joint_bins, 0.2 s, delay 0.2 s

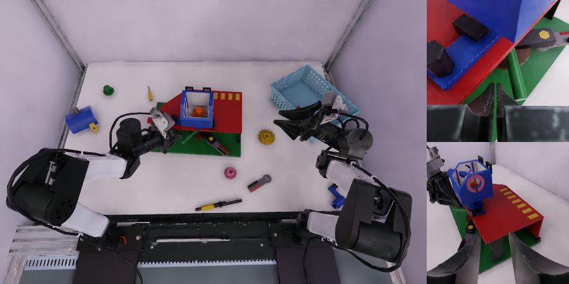R joints -17 76 25 78 -75 27, 299 -225 252, 51 85 13, 86 -52 -1, 33. L joints -19 93 27 46 34 11, 333 95 91, 56 -78 -27, -82 -58 -1, 0. Camera -89 -10 837, 47 -2 -88, -2 -100 1

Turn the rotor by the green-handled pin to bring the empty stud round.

128 128 128 128 128 128 97 97 119 117 133 70 109 0
